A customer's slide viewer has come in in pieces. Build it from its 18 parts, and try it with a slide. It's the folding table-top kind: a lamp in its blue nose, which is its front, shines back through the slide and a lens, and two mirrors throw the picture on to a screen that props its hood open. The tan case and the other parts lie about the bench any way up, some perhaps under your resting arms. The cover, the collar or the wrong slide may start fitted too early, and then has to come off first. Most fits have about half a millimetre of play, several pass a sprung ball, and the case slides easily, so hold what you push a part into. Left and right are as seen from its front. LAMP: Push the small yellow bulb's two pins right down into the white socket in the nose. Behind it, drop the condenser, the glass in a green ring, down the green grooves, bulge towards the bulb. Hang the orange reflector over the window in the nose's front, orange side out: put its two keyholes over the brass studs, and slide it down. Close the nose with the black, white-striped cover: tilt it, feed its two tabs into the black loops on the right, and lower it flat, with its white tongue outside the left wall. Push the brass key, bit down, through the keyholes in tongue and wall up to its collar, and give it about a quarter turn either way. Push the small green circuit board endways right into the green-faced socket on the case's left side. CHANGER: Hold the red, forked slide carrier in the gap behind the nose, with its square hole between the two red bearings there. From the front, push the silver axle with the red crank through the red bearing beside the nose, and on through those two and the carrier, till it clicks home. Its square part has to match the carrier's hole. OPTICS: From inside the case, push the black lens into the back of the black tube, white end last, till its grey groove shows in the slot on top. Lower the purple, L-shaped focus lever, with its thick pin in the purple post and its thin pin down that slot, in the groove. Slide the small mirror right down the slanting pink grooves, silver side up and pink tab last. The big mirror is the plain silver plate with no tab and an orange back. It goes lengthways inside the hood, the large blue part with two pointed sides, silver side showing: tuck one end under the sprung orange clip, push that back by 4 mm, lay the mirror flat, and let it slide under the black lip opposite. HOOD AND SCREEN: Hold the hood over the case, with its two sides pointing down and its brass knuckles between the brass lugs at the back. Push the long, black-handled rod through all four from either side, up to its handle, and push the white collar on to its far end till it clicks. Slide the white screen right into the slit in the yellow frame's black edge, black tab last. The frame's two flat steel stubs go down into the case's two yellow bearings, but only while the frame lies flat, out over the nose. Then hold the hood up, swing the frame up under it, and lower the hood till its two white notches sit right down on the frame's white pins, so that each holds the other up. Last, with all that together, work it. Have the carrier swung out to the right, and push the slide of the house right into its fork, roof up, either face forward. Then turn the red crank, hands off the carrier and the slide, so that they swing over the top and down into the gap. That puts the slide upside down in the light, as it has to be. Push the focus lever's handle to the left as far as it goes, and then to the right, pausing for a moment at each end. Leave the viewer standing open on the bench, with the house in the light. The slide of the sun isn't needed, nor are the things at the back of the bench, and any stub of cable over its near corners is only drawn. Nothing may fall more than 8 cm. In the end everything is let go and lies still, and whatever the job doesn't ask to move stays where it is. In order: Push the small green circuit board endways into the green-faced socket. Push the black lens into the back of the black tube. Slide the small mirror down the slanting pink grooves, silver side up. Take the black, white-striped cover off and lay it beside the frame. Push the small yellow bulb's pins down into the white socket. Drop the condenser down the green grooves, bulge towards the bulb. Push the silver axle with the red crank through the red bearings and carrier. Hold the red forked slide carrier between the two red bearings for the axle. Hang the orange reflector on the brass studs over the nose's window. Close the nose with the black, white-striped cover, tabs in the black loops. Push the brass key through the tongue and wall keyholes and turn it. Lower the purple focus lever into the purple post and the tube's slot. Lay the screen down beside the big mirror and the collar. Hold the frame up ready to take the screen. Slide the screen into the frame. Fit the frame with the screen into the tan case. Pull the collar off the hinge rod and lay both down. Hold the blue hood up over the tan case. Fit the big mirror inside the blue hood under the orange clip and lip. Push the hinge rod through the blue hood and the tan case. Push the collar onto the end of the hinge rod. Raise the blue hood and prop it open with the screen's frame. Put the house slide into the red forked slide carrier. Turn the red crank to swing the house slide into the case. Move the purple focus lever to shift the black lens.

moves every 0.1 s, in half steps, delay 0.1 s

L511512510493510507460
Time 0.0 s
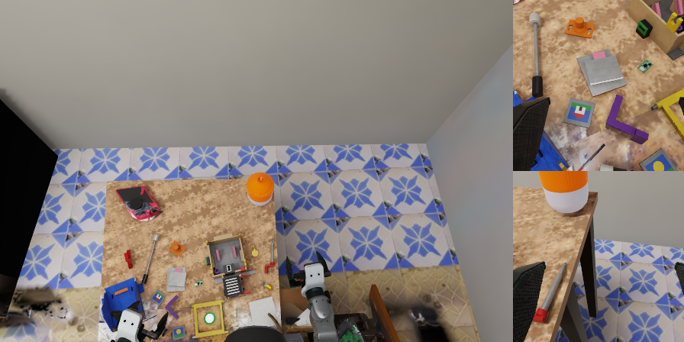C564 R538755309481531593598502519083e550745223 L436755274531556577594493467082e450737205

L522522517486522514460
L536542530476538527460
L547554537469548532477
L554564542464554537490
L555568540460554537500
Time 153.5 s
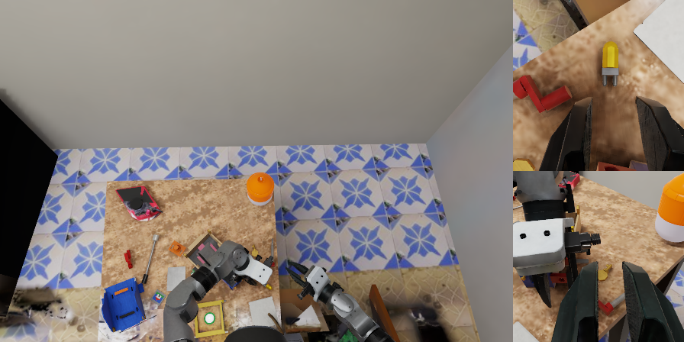C564 R526744299426524562565503576014e585715235 L509779294545585471450497413026e460726272

L506496501
L506496501
L506496501
L506496501
L506496501
L504498501
L504498501
L504498501
hold
L504498501
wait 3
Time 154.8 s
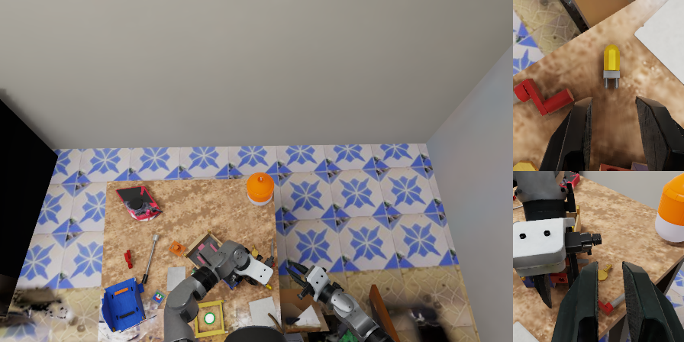C564 R526744299426524562565503576014e585715235 L509779294544585471449498414026e460726272

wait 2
L504504499
L507508495502502500500
L505508495
L503510496
L505510493502502502500
L507512493
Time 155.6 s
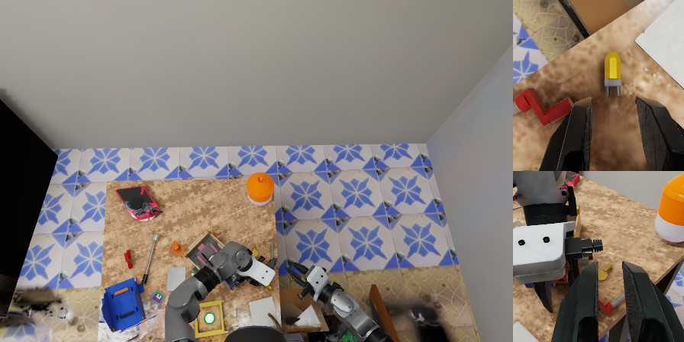C564 R526744299426524562565503576014e585715235 L511779293544585472448499415026e461726272

L503514494
L505516495
L501516494
L499512496
L496508497
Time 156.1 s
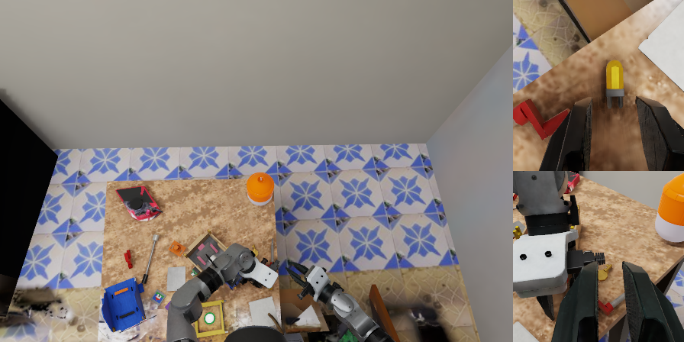C564 R526744299426524562565503576014e585715235 L512781292543586472447499415026e462726272

L496506497
L496506497
L498506498
L498506498
L496506497
L496504497
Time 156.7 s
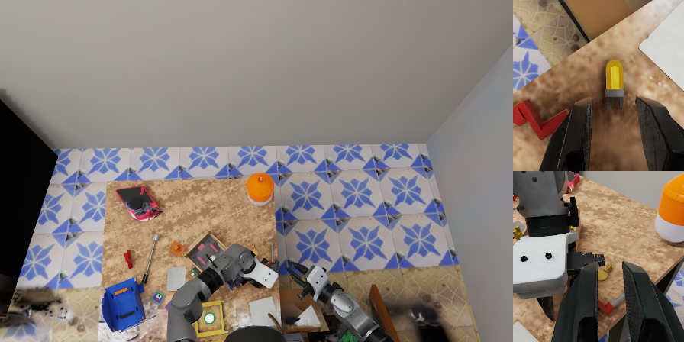C564 R526744299426524562565503576014e585715235 L512781292543586472447499415026e463727272

L496504497
L496504497
L496504497
L496504497
L496504497
L496504497
L496504497
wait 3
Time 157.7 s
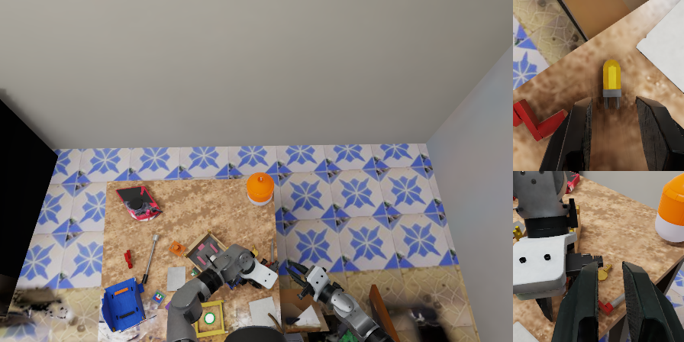C564 R526744299426524562565503576014e585715235 L512782292543586472447498415026e463727271

L500506500
L502510498
L505512497
L507510495
L507510497
L507510497
L507512497
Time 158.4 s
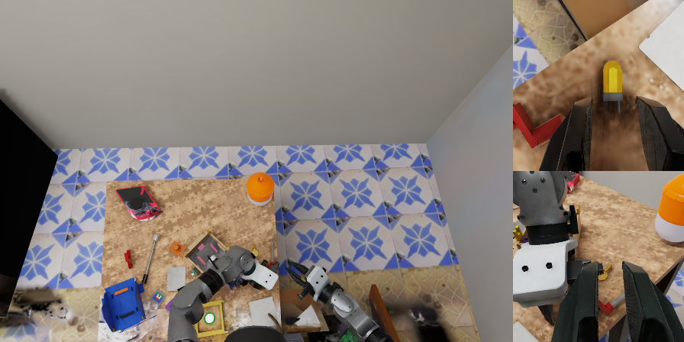C564 R526744299426524562565503576014e585715235 L513784291543586472448499415026e463728271

L505510497
L503506496
L503502496
L502502498498500498474
L502500498500500498474
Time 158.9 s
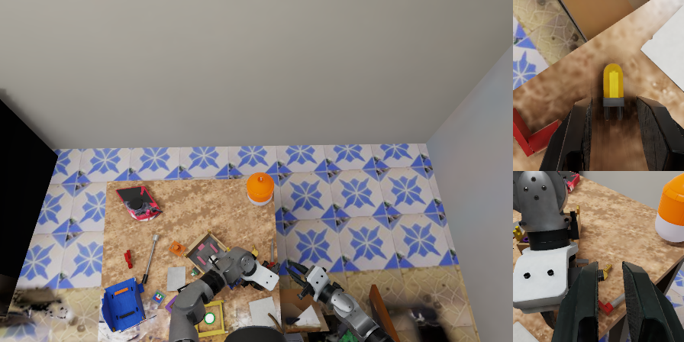C564 R526744299426524562565503576014e585715235 L513785291543586472448498415020e464728271

L502500498500500500487
L502500498500500500488
L502500498498500500488
L502500498498500500488
hold
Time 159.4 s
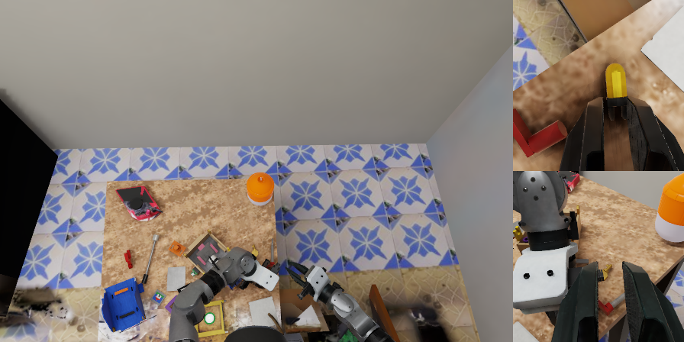C564 R526744299426524562565503576014e585715235 L513785291543586472448499415012e464728271

hold
hold
hold
L500484500500500498490
L496468499499498496490
L497454506498494475490
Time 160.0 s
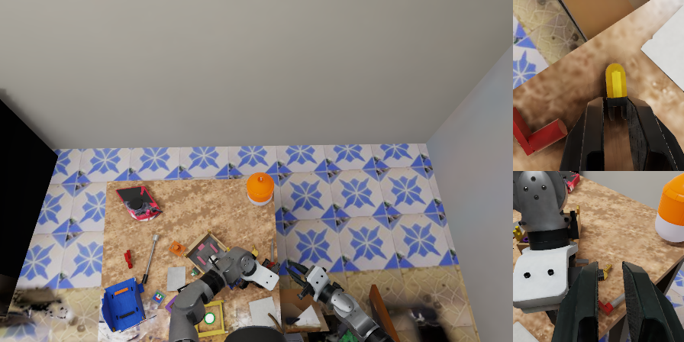C564 R526744299426524562565503576014e585715235 L513784291543586472448499415012e463728270

L499446508496488455490
L500444512497484437490
L501438518500482429490
L503438521500482429490
L497442524501482436490
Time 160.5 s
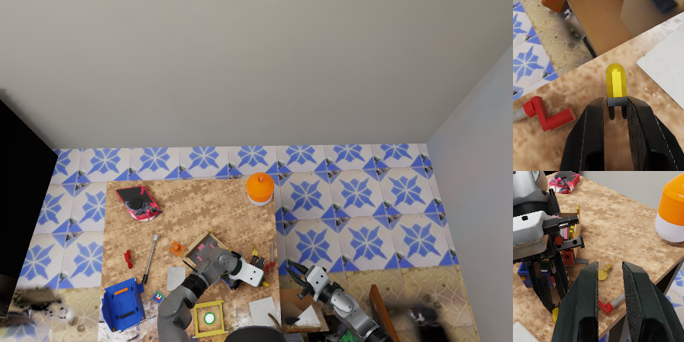C564 R526744299426524562565503576014e585715235 L511776292571566475458511410012e455730266

R495510495485506508511 L495454519501486450490
R489520490469512518511 L496462516502488460490
R482534483449518529507 L499476510501494476490
R477542478439520533500 L499484506500496486490
R475546476434522535500 L502492502501498494490
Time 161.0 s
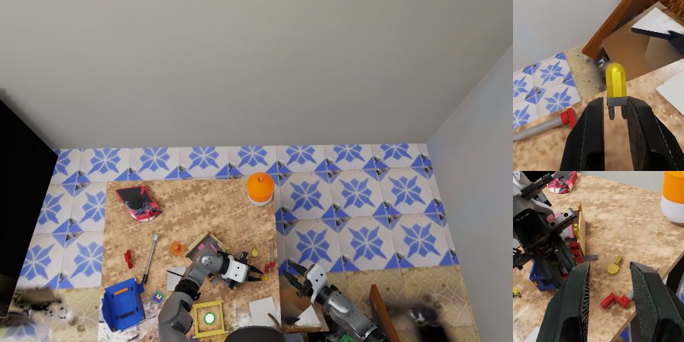C564 R525747298428528563569523568024e584716235 L511769295589543482471521407012e455733264

R473546476432522537500 L502490502
R473544476434522537500 L502492500
R474544474434522537500 L500494500
R475544474436520535500
R477542476439520533500
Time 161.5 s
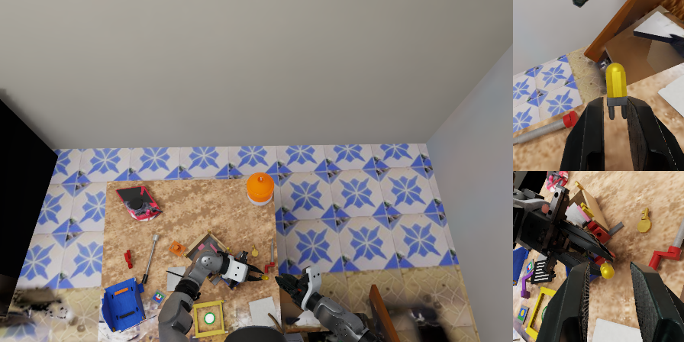C564 R520756294430539560566567534025e582722235 L511768295589542483472522407012e455733264

R481534481450514527500
R484526484461510521500
R490516488478504511500e489518492
R491508493489502506500e491516491
R495502495
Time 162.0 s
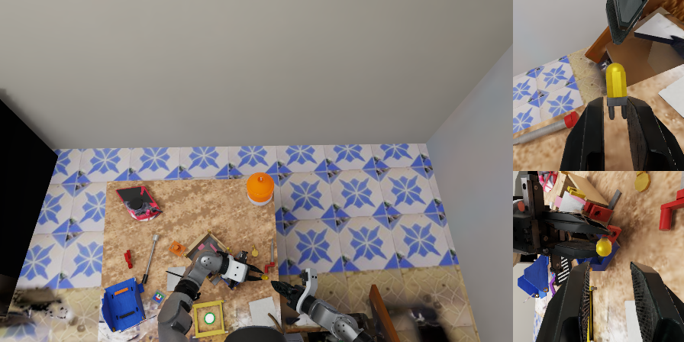C564 R518762291429545555556583505025e579726234 L511768295590541483472522406012e455733264

hold
R497500495
R495500495
R495500495
R495500495
R495500495
R495500495
R495500495
R495500495
R496500497
R496500497
R496500497
R496500497
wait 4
R498498500
R498496500500498498500
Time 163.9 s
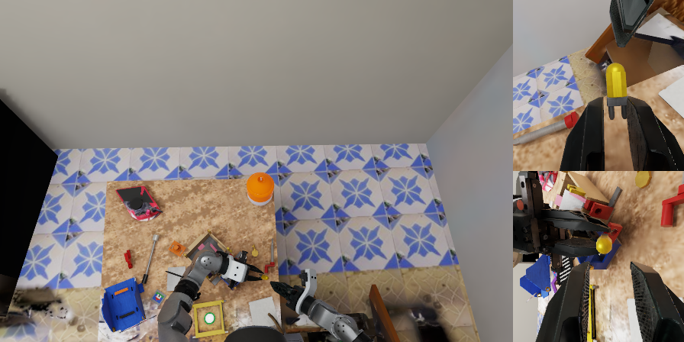C564 R517762291429545554556583504025e579727234 L511768295590541483472522406012e455733264

hold
hold
hold
hold
hold
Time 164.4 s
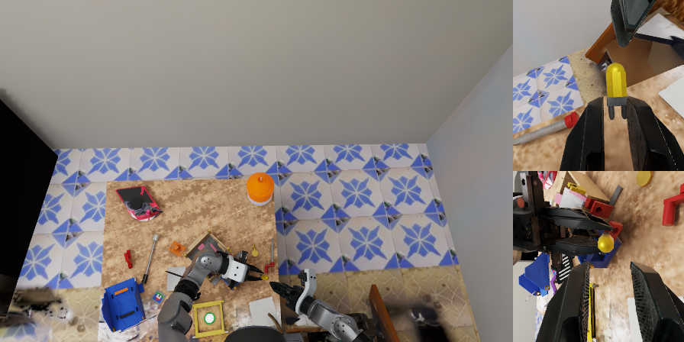C564 R517762290429545554557582505025e579727234 L511768295590541483472522406012e455733264

hold
R495500505498502498500
R491502509
R489504508496502497500
R487508506
R489510506e480524497
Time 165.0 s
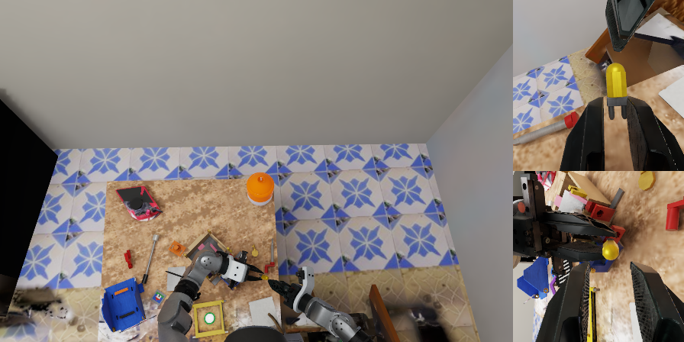C564 R515762292430547554558582504025e578728235 L511768295590541483472522406012e455733264

R491512505e479526495
R495512509
R499514510
R495512509
R491512507
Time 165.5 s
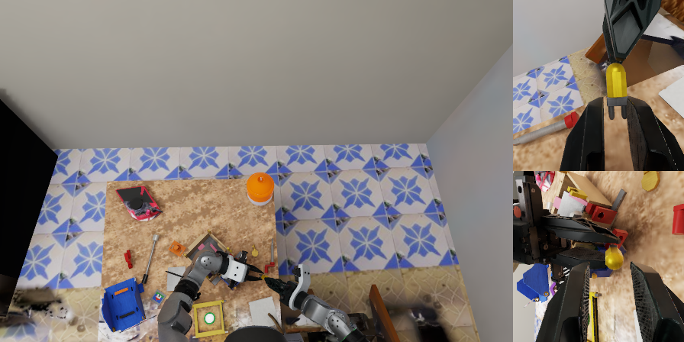C564 R513763293430547554557582503025e575732236 L511768295590541483472522406012e455733264

R489514506e478522499
R491512507e478522497
R497508506
R504508503
R502504500500502498476
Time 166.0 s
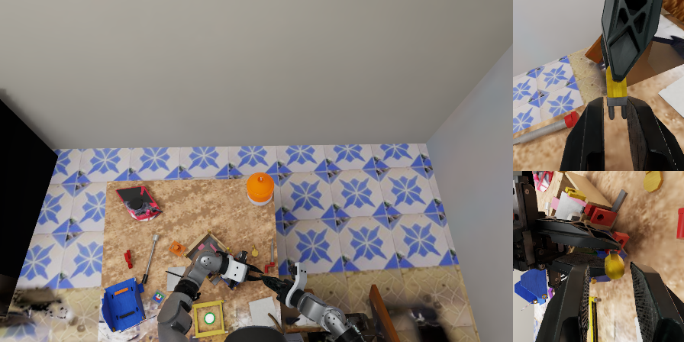C564 R511764295430547554558582503025e572735236 L511768295590541483472522406012e455733264

R500504500500502498476
R498500500500500500488
R498500500500500502490
R498500500500500502490
R498498500500500502490
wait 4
L500502500500500500514
L500500500500500500512
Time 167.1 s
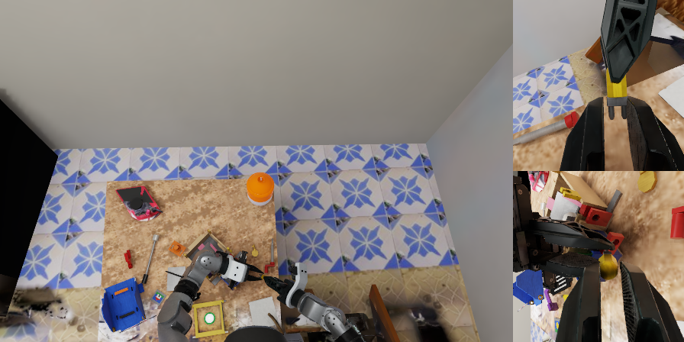C564 R512765295431549554559581503011e572735236 L511768295590541483472522406013e455733264

L500502500500500500509
hold
hold
hold
L488494502
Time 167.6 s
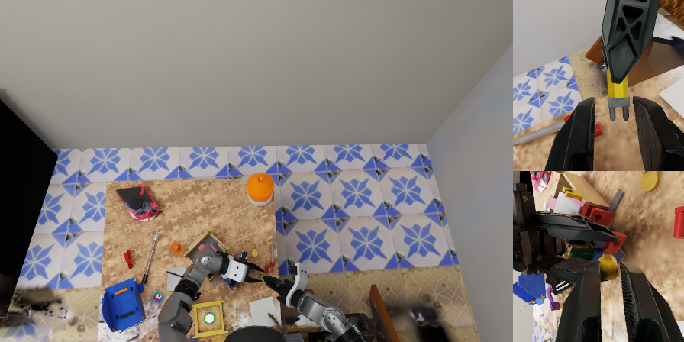C564 R511765295431548554558581503011e571735236 L511768295590541483472522406022e455733264

L479490503
L467482507
L462476511
Re489510492 L472466522498486488500
Re487512492 L487454534497474477500
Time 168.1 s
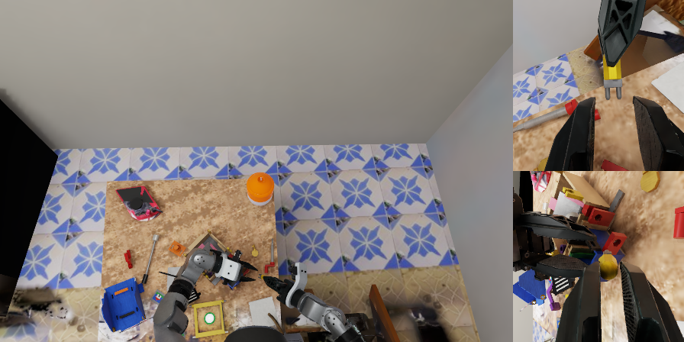C564 R511765295430548554558582503011e571735236 L506766296590541483473521406022e452732263

L501438551493456465500
R504506499 L507430564490444458500
R502506498 L499424573487438454500
R502506498 L489424575485436453500
R502504498 L469428574482434457500
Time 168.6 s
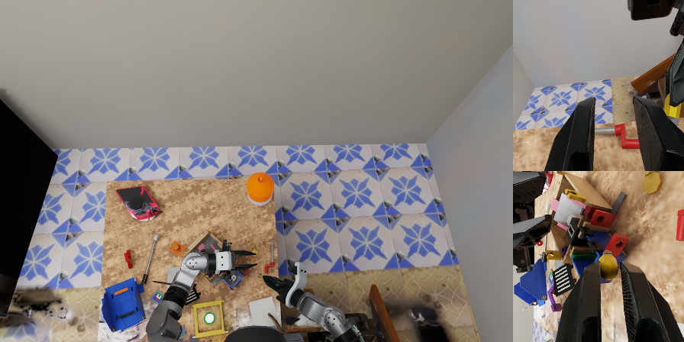C564 R511764295430547554558582503011e570737235 L506754307598516515512516402022e448734258

R500504498e489508492 L457434571478434460500
R492496499514490500490e489510492 L442442564475434464500
R486488500531482498490 L433448557473434466500
R480488501549470497490 L421458541470434469500
R470490500557462500490 L417466530468436473500
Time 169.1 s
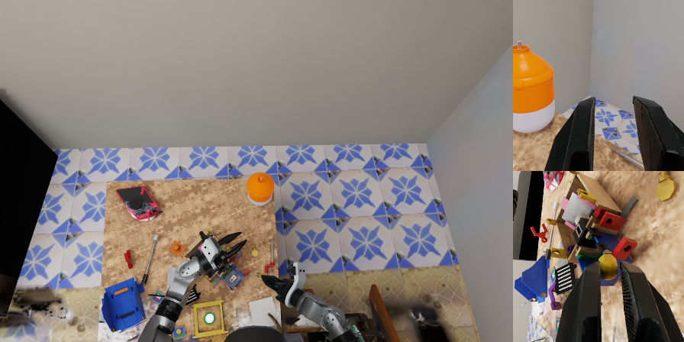C564 R509762295427540555556581516011e568738235 L495744321580499560560489421022e443736249

R468496499559452499490 L410478509464436483500
R468500497557448496490 L408486493459438488500
R471504494554446492490 L411496459457442504500e464480430
R473508494552446487490 L416502437458446514500e466472428
R473510494549442485490 L427502419463456531500
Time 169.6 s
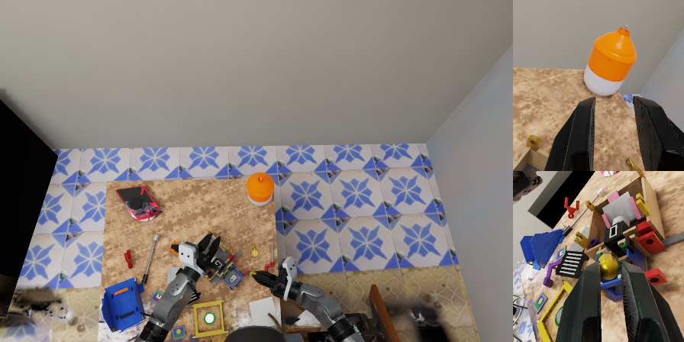C564 R503760296410520538541563566011e567737242 L474745319542519589587465466022e436733236

R475512494547442483490 L438498414470466538500
R477512493543440480490 L457494421478476539500
R479514493544442476490 L465492432485482536500
R481514493543442472490 L475492452491490531500
R483514493541442470490 L479494463494494525500
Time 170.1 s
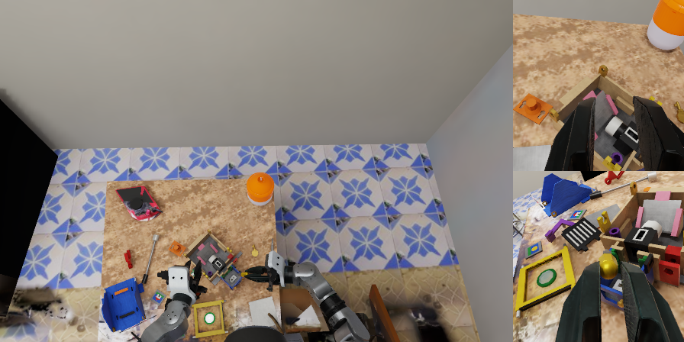C564 R497760296403524503510529595011e562734257 L462746302513545589599485494022e429724224

R484514498539442467490 L489494480498496516500
R484514498537442465490 L493496491499498508500
R486516500536446461490 L496500497
R488516500537448457490 L496500497
R490516503537450453490 L496500497
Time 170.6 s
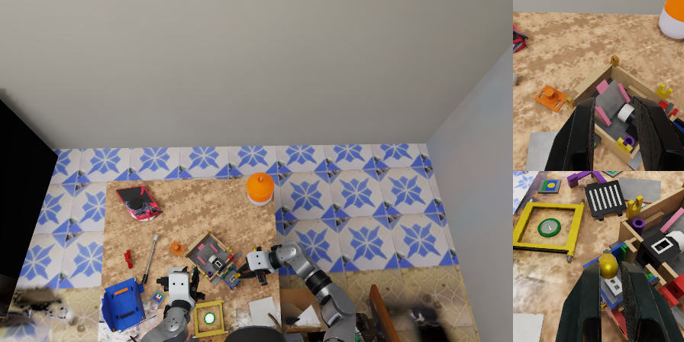C564 R492762295418550473470503595011e554727270 L461745299508547588600491496022e428721222

R489516504538452451490 L496500497
R491516507536456447490 L496500497
R493516509536460445490 L496500497
R494518511537464443490 L496500497
R496518514537468443490 L496500497
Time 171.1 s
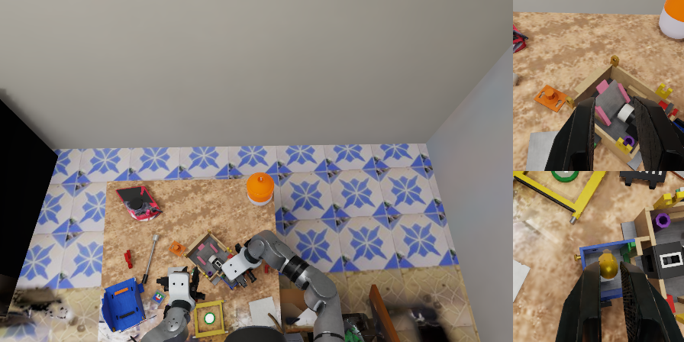C564 R487764295454582467436495577011e541718278 L461745299508547588600491496022e428721222

R500518514531478454490 L496500497
R505516519526488463490 L496500499
R508508517515496478490
R506500517510502489490
R506496515505504497490
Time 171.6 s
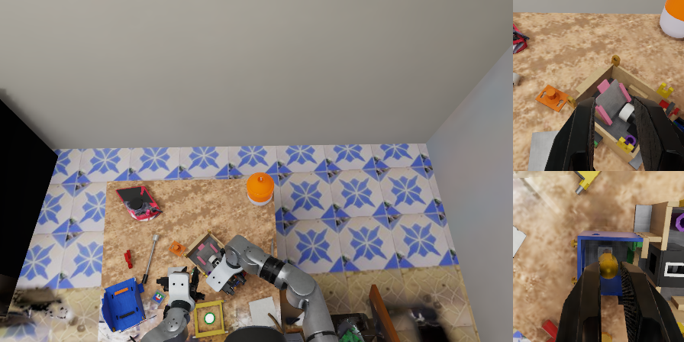C564 R486767295482596476424502565011e530714279 L461745299508547588600492495022e428721222

R502494512
R502494512
R502494512
R502494512
R502494512
R506504511507502497490
R509512507508502497490
R507520507508502497490
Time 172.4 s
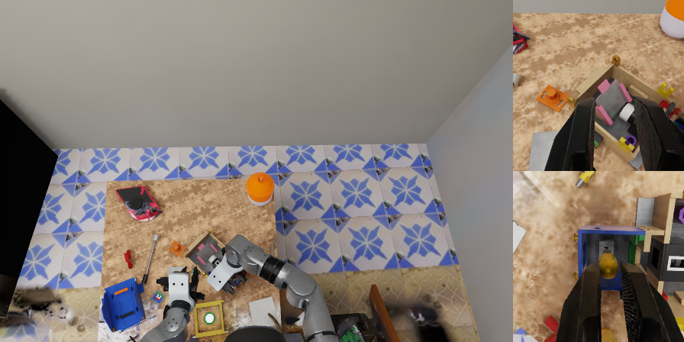C564 R487768295484596478425502566011e531714279 L461745299508547588600493495022e428721222

R503520507
R501518506
R501514506
R501512506
R501514506
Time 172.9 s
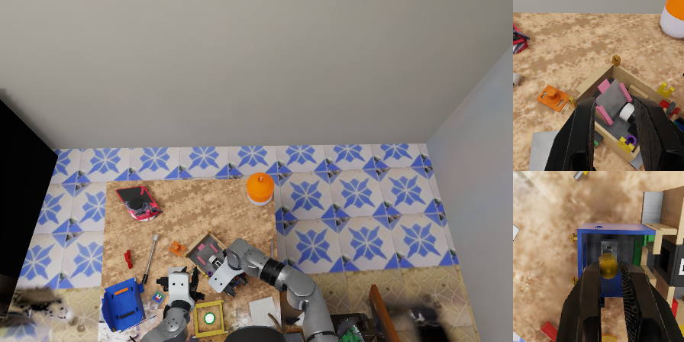C564 R487772295484597480425501566011e531716278 L460745299508547588600493495022e428721222

R501516506
R501512506
R501506506
R503502507
R501500506
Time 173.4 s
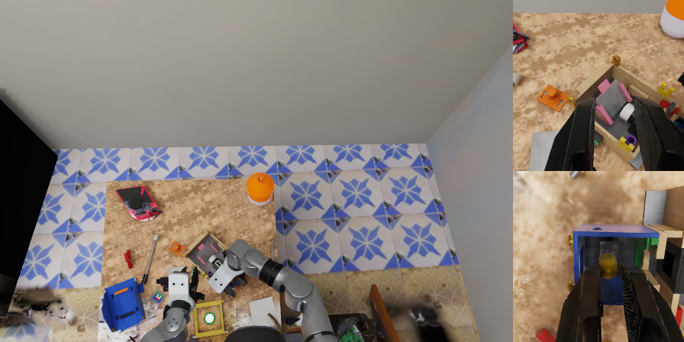C564 R487774296484597480425501566011e530717278 L460745299508547588600493495022e428721222

R501500506
R501500506
R501498504
R501498504
R501498504
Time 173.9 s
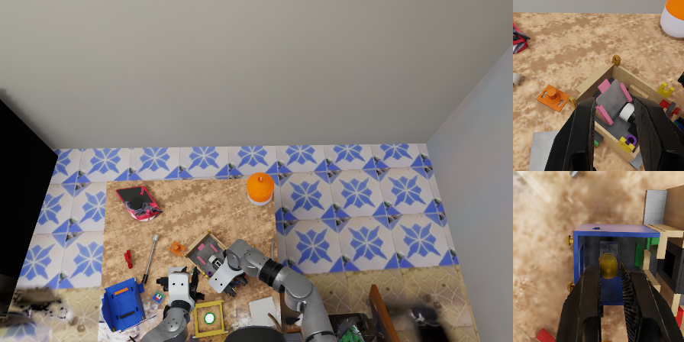C564 R487774296484597480425501566011e529717278 L460745299508547588600493495022e428721222

R501500506
R501500506
R501492504502504502490
R502484502501504506490
R500490502501504506490
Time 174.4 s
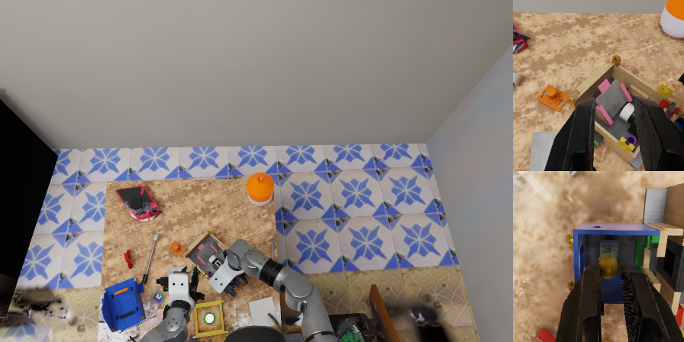C564 R488774296484597480425501566012e530717278 L460745299508547588600493495022e428721222

R495500503
R495508507
R497506508
R501504506
R501500504
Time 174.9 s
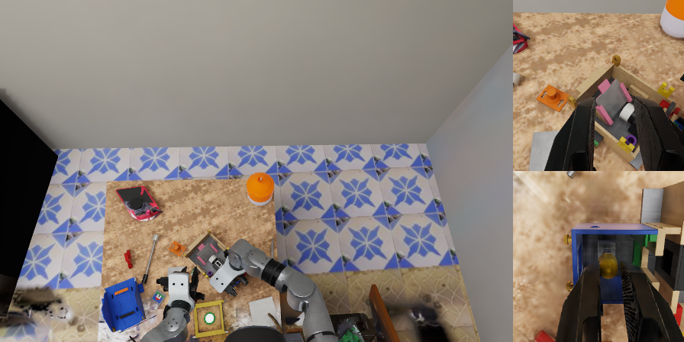C564 R487775296481596481426499567012e531717278 L460745299508547588600493495022e428721222

R501500504
R501498504
R501498504
R501498504
R501498504
R499504504
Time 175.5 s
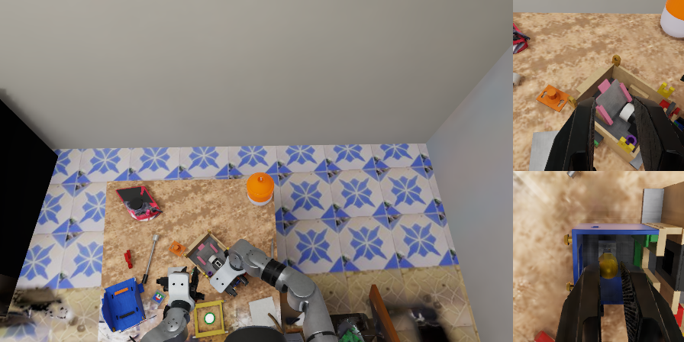C564 R488775296481596481426499567012e531717278 L460745299508547588600493495022e428721222

R499508504498502500490
R499512504
R502514502
R500514502
R500516502
R502512502
